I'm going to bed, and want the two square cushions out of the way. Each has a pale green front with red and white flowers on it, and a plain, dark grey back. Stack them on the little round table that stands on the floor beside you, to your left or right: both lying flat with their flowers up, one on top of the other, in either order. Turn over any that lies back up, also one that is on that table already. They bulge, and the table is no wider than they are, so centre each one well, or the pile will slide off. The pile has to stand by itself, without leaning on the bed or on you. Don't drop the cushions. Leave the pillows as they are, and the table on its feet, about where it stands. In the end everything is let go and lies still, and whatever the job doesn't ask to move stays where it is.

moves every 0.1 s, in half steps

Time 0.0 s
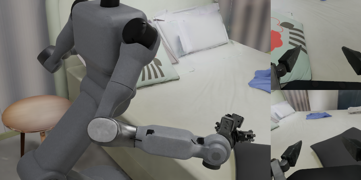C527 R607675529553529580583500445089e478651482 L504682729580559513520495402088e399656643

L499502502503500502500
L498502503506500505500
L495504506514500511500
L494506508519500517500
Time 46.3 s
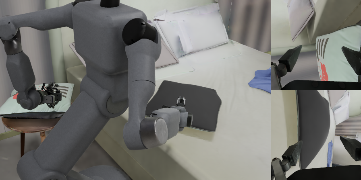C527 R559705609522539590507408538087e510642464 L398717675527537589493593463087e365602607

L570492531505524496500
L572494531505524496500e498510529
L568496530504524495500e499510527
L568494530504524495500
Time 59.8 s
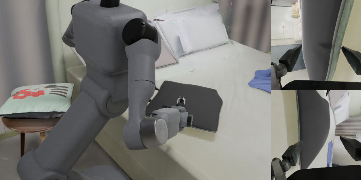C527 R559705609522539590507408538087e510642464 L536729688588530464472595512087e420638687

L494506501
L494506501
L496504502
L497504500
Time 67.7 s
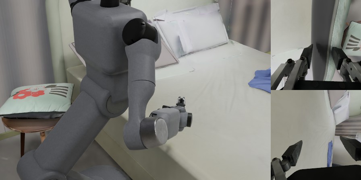C527 R559705609522539590507408538087e510642464 L486619698494600497402493483039e412521660

L426522521494498544490
L424528517494498544490
L426530511493500542490e598468504
L426528511494502544490e610468499
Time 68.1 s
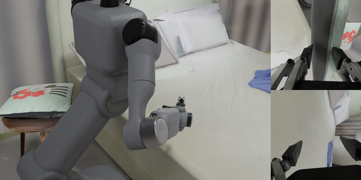C527 R559705609522539590507408538087e510642464 L473625700467594492407466485039e429514661

L421528507494502544490
L421530505494504544490
L420530502497506540490e601494507
L420530502495506539490e610494501
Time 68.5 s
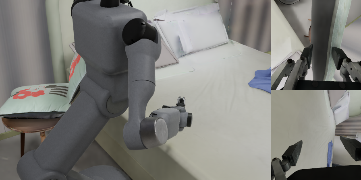C527 R559705609522539590507408538087e510642464 L461633700444583491418444489039e447512663

L418528502496506538490
L419532503498506536490
L422532503497508533490e584520519
L422532506497508530490e587526519
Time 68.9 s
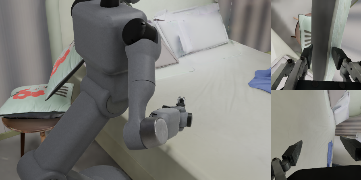C527 R559705609522539590507408538087e510642464 L448641700429570492430429494039e463515667

L421528507498508532490
L423530509499508527490
L426532511499510524490
L427532509499508524490
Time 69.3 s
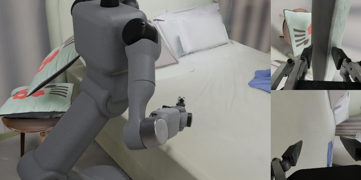C527 R559705609522539590507408538087e510642464 L436650701419559497441419499039e473522673

L429534511499508524490
L428534515500510523490
L428532515500510520490
L428532515500510520490
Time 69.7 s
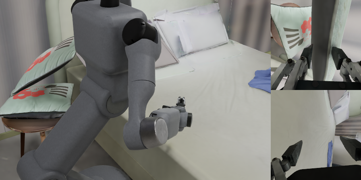C527 R559705609522539590507408538087e510642464 L424659703413550502450413502039e479532682

L429534516501508518490
L431532517501508518490
L437526520501508516490
L447520520502508514490
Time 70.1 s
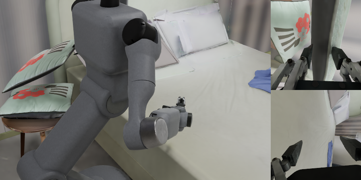C527 R559705609522539590507408538087e510642464 L414667706410544507457410505039e483544689

L454514517503506512490
L461508515501506511490
L466504514500504510490
L470500512501502508490e493524515
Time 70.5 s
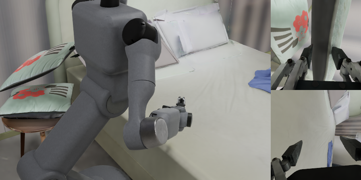C527 R559705609522539590507408538087e510642464 L409672707409541510459409506039e484550693

L475498513503502510490
L477496510503504510490
L479496511501504508490
L477496510500502507490
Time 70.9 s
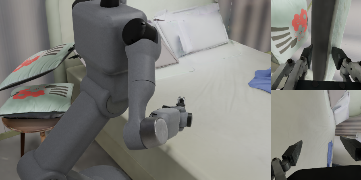C527 R559705609522539590507408538087e510642464 L407674708409539512461408506039e484554694

L477496510501502508490
L480492510502502507490
L485490509501502506490
L488488509501502506490
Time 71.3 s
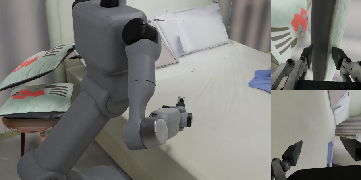C527 R559705609522539590507408538087e510642464 L406675708409539512462408506039e484555695

L487486507501502506490
L487486507502502507490
L487484507502500507490
L491490505
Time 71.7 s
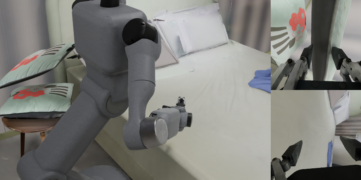C527 R559705609522539590507408538087e510642464 L404674709408537513463407506039e484555695

L495494504
L497496500
hold
hold
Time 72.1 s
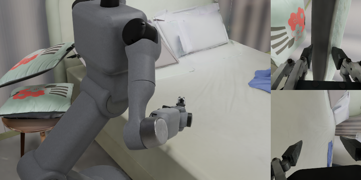C527 R559705609522539590507408538087e510642464 L404673709408536513464407505039e484556695

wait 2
L496510502
L493518502500500503490
L488544503501500508490
L482564504501500511490
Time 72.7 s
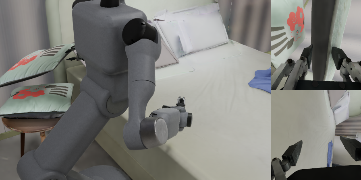C527 R559705609522539590507408538087e510642464 L402679710406532513468405505039e486564697

L479566501501500511490
L480564503503500512490
L480570503502500514490
L480572503500500513490e491606511
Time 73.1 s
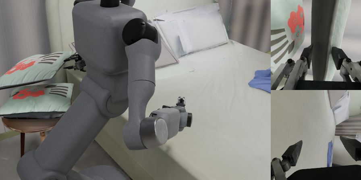C527 R559705609522539590507408538087e510642464 L397692710404523514477403504039e488585700

L482572504501500511490e485602506
L486576505503500510490
L490574503503500510490
L500564500501500506490
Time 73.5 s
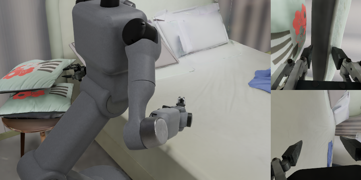C527 R559705609522539590507408538087e510642464 L394705711402516514485401503039e486603700

L506552499
L508542499502498501490
L506532499
L506528499
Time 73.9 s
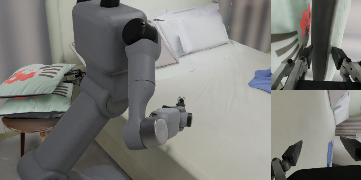C527 R559705609522539590507408538087e510642464 L395713711402514514486401502039e486612698

L506520499
L507518498
L507518498e511518489
L507520498e513518487
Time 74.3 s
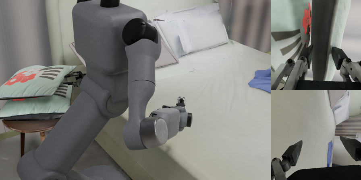C527 R559705609522539590507408538087e510642464 L396715710402514513487401502039e487616696

L507520500
L506520502
L506514499
L504510498
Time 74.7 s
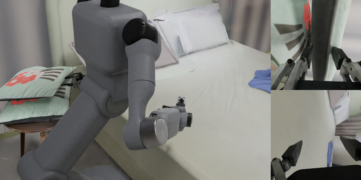C527 R559705609522539590507408538087e510642464 L396717711402513514487401502039e488618695

L505508496
L505508496
L505508496
L505508496
L504506498
L504506498
L504506498
L504504498
L503504500
L503504500
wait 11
L499498502500500500516
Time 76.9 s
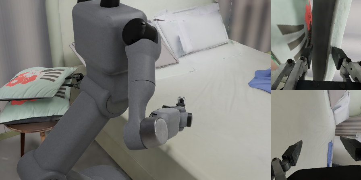C527 R559705609522539590507408538087e510642464 L397718710402515513486401502040e488618695

L499498502499500502516
L497498500499500502514
L494492501500502503505
L494492501
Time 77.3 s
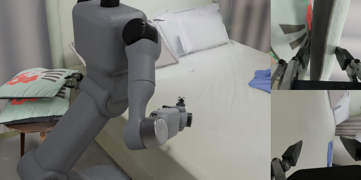C527 R559705609522539590507408538087e510642464 L397719710402515514485401502054e488618695

L496494499
L499496502
L502498501500500500523
L503498500500500500523
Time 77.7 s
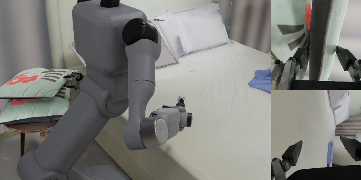C527 R559705609522539590507408538087e510642464 L397718710402515514486401503065e488617695

L518498499500500497528
L534498496500500497516
L557494491499500492510e533472493
L571492487499500489500
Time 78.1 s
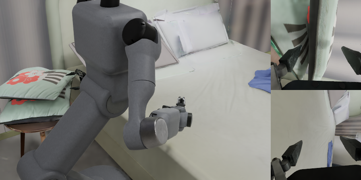C527 R559705609522539590507408538087e510642464 L404717709403518514482402503087e491613695

L569488490497500490500
L554462489498500486500
L546438490497500480500
L533412493497500478500
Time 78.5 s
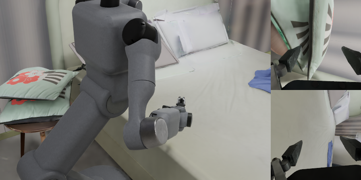C527 R559705609522539590507408538087e510642464 L415708708405529514471404504088e495596696

L523402490494498478500
L513424490495498484500
L512450491497500488500
L503478492e479462504
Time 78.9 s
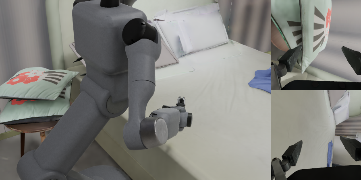C527 R559705609522539590507408538087e510642464 L418695707409539513462408506088e491575698

L502492497e485486506
hold
L504502498
hold
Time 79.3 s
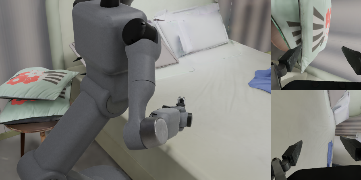C527 R559705609522539590507408538087e510642464 L418694707409539513461408507088e489573698

hold
hold
hold
hold
